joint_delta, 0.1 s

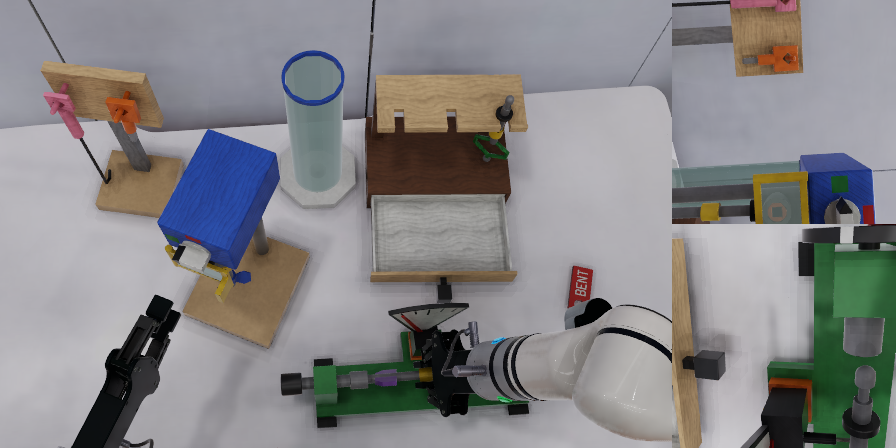R joints 27 98 58 106 46 -75 -35, 292 -85 82, 19 34 -92, -98 1 -20, 16. L joints -5 -74 -8 -98 108 67 -57, 333 178 256, 89 -46 0, 0 0 100, 29. Camera 133 33 914, 39 -4 -92, -9 -100 0

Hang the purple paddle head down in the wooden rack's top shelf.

R530496498515491451523485 L500500500500500500500501
